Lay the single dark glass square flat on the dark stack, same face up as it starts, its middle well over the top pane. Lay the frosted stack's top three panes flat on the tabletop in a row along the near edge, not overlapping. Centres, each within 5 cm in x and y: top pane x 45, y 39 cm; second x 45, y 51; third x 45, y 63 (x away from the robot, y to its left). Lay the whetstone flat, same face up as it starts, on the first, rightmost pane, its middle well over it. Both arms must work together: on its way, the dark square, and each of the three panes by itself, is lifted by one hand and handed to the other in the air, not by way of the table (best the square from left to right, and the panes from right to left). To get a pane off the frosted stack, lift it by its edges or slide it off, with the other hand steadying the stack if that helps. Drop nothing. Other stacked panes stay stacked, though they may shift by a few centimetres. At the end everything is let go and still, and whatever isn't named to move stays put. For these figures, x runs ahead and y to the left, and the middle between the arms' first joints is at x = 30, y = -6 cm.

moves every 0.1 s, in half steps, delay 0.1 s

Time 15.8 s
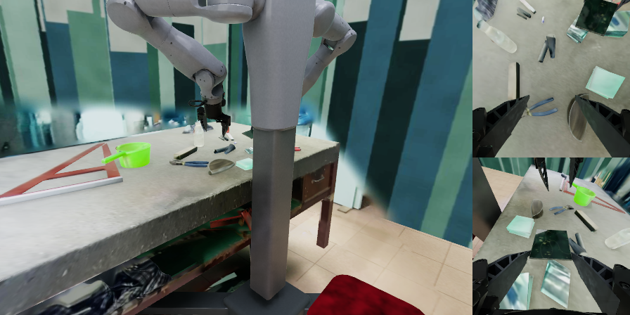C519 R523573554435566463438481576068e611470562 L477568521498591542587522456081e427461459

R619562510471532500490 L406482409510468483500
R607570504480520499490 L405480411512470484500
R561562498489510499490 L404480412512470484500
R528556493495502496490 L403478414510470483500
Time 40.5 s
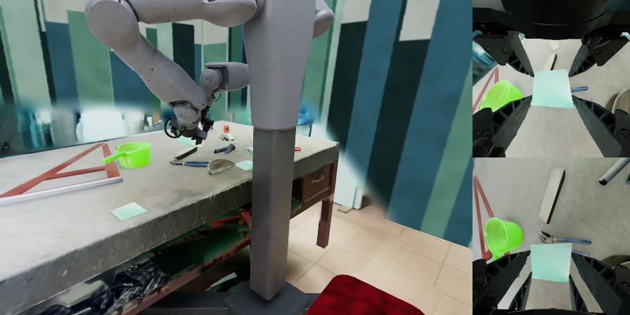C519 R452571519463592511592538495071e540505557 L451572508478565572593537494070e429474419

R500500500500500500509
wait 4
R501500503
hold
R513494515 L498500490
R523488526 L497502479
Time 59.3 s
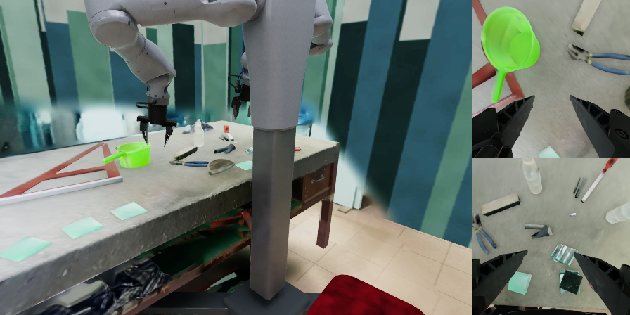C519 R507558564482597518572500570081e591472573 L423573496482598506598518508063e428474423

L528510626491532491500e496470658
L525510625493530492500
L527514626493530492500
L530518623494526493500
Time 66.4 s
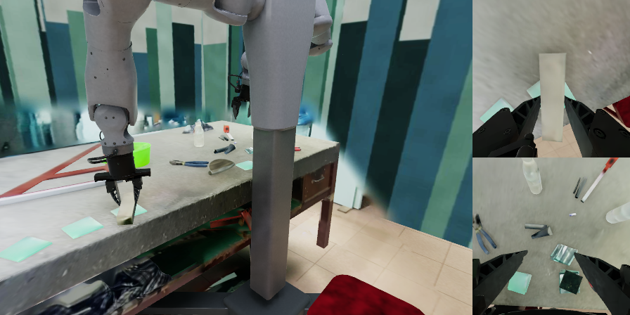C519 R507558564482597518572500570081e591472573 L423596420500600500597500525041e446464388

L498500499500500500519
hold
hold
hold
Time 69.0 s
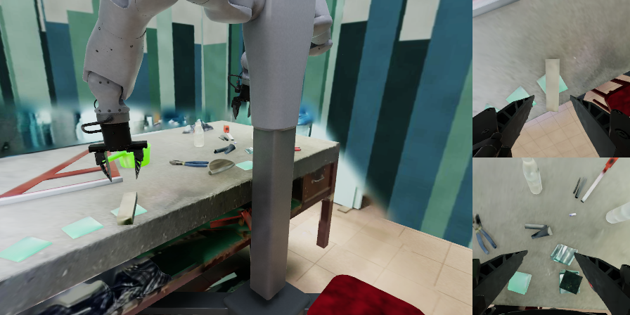C519 R507558564482597518572500570081e591472573 L423576420500600500597500525063e464463375

hold
hold
hold
hold
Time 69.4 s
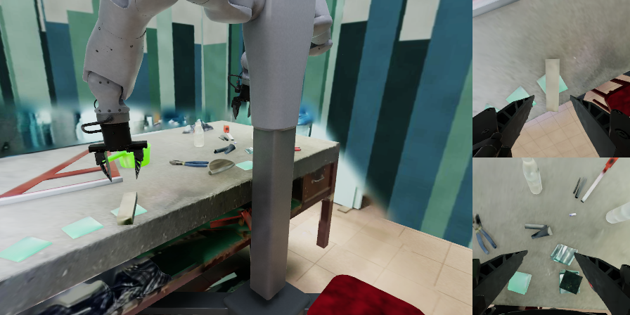C519 R507558564482597518572500570081e591472573 L423576420500600500597500525063e464463375

done
